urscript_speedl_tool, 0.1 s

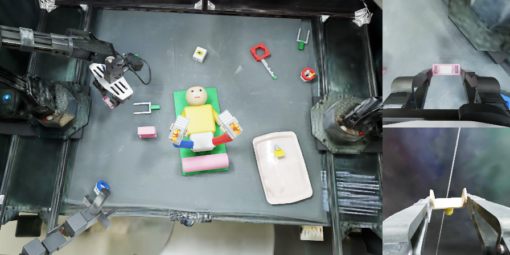R 308 481 653, -20 28 94, 55 -76 34, 38. L -253 856 338, -18 97 -19, -71 0 70, 46. Camera 909, 1 96 28, 100 -1 0

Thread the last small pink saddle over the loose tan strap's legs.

speedl(in_tool([0.010, -0.149, -0.005, 0.48, -0.43, -0.01]), a=5) # right
rq_move(255) # right
speedl(in_tool([0.000, 0.000, 0.000, 0.00, 0.00, 0.00]), a=5) # left
rq_move(254) # left
